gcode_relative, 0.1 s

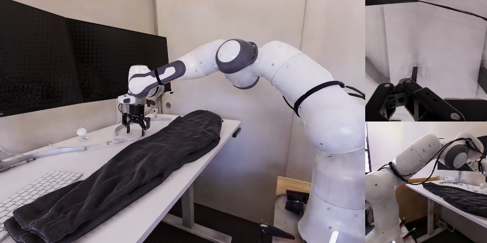R 795 -125 10, 17 1 -99, -95 -27 -16, 79. Camera 148 534 297, 47 -85 -25, -88 -47 -4

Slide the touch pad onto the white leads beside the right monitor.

G91 G1 X-0.8 Y3.0 Z0.0 A0.0 B0.0 C0.0 S79.7
